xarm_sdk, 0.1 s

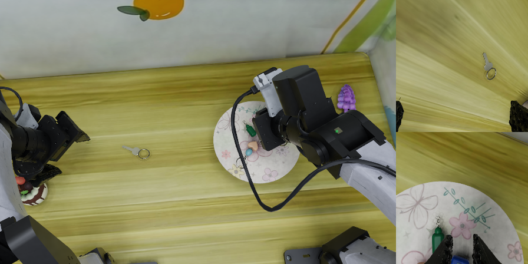R 281 -103 141, 52 23 -83, 40 -92 0, 19. L 244 284 122, 15 -33 -93, 60 -72 35, 88. Camera -10 52 834, 36 -3 -93, -8 -100 0
right.set_servo_cartesian([280.9, -102.9, 141.5, -179.9, -34.2, 23.5])
right.set_gripper_position(176)
left.set_servo_cartesian([244.2, 284.2, 121.9, 159.4, 5.2, 38.2])
left.set_gripper_position(800)

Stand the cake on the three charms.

right.set_servo_cartesian([284.1, -146.4, 142.2, -179.7, -32.1, 18.5])
right.set_gripper_position(172)
left.set_servo_cartesian([224.0, 317.6, 137.9, 164.7, -2.4, 31.4])
left.set_gripper_position(811)
